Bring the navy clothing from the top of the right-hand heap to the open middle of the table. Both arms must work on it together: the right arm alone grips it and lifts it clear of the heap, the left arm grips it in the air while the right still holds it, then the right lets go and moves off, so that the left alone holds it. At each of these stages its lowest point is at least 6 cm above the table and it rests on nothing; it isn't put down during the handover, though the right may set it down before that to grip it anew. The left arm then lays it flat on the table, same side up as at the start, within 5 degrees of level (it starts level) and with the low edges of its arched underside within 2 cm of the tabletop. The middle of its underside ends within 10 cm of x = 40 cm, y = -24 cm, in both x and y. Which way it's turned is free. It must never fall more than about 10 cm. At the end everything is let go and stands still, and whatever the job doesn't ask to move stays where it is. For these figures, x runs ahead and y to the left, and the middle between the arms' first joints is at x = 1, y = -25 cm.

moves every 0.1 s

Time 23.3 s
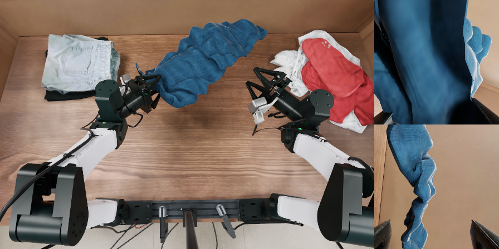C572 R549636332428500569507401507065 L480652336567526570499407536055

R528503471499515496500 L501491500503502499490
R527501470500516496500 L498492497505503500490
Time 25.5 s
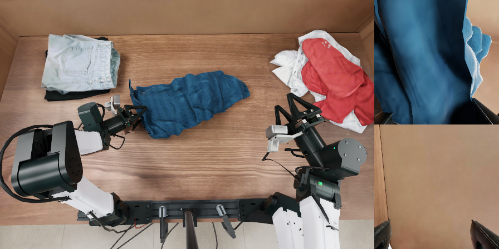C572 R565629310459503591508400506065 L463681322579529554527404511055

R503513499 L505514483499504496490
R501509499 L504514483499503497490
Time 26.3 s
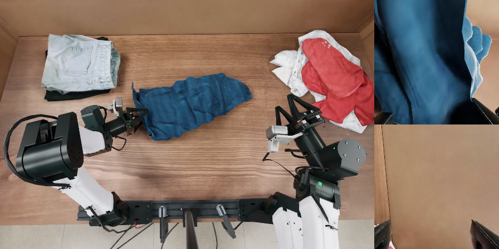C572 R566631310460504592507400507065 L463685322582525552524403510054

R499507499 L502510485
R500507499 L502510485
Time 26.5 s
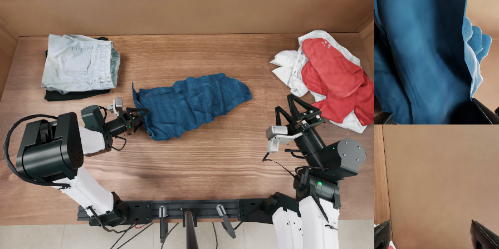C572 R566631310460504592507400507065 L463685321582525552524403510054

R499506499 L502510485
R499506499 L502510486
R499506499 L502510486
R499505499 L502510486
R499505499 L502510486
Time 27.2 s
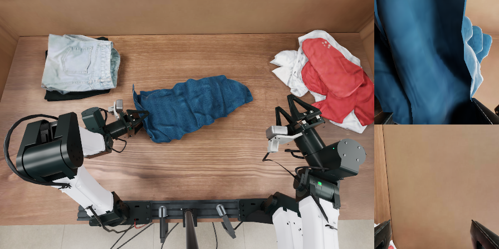C572 R566631310461504592507400507065 L464686319582525551523403510054

R498505499 L500506493
R498504499 L500506495
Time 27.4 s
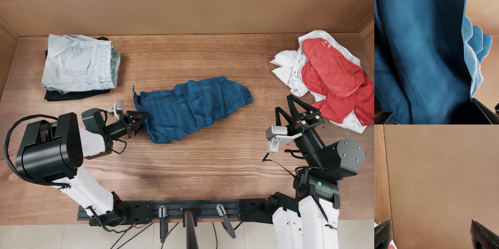C572 R566632310460504592507401508065 L464686319582525551523403510054

R498503500 L500505497
R499502500 L500505497
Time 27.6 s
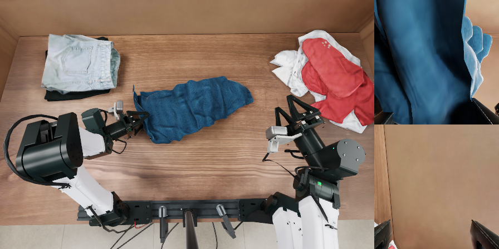C572 R566632310460505592507401508065 L464686319582525551523403510054

R499502500 L500505497
R499502499 L500505497
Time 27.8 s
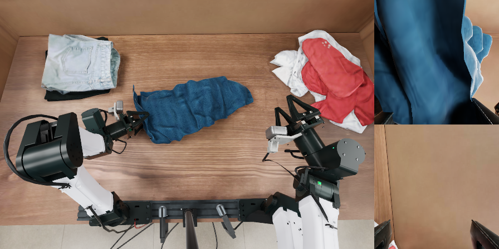C572 R566632310460505592507401508065 L464686319582525551523403509054

R499501499 L500505497
L500505497
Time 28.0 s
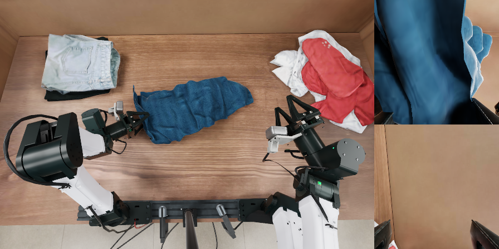C572 R566632310460505592507401508065 L464686318582525551523403509054

L500505498
L500504499
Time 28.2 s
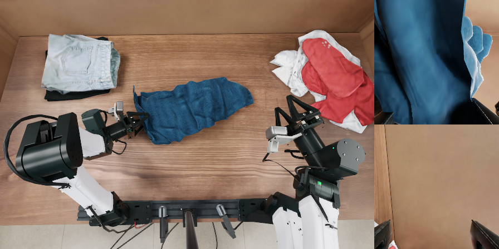C572 R566632310460505592507401508065 L464686318582525551524403509054

L499503499
L499503499
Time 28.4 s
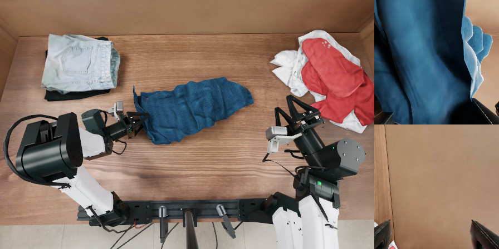C572 R566632310460505591507401508065 L464686318582525551524403509054

L499503500
L499503499
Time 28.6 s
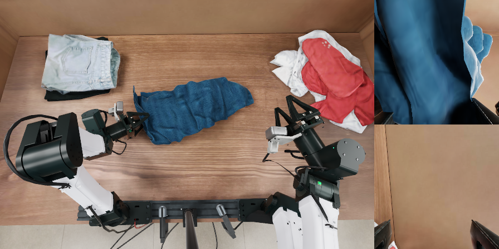C572 R566632310459505591507401508065 L464686318583525551524403509054

L499498500498499500514
L500493500498499500510
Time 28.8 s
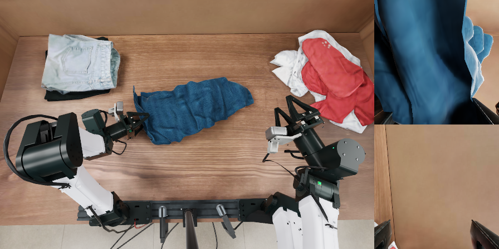C572 R566632310459505591507401508065 L464687317582526551524404511060

L498492500499499500517
L497486502503500500509
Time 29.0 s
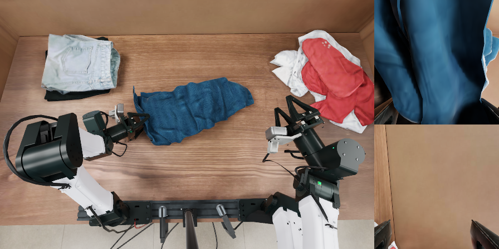C572 R566632310459505591507401509065 L464689316581528551525404514070

L491482499504499499505
L485478498505498499500
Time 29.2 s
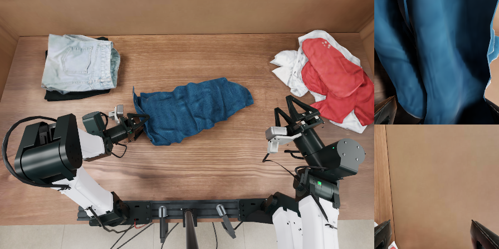C572 R566632310459505591507401509065 L463689315581529551525404516072

L475474493505496499500
L469471490507494499500
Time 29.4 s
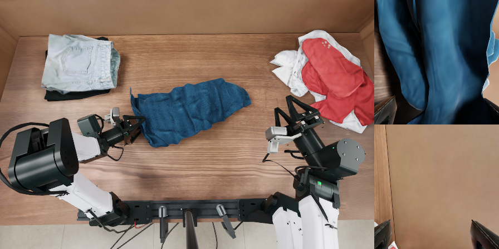C572 R566632310459505591507401509065 L459688312579531553523405521073

L466462489510491500500
L466455488511489501500
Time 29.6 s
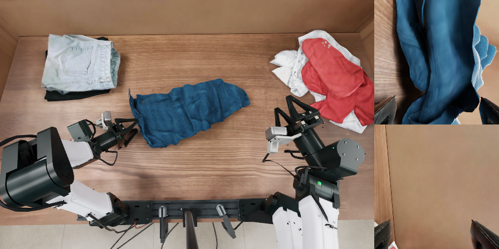C572 R566632310459505591507401509065 L453685309574532559523405523073

L474440492511487500500
L481429497510485500500
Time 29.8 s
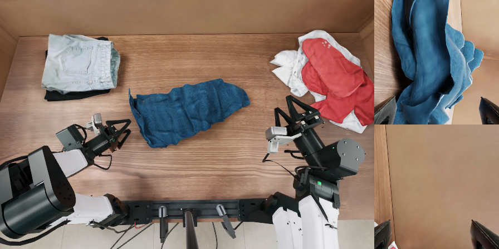C572 R566632310459505591507401509065 L449677307568530566525405518073

L489433500506486498500
L492444501502487495500
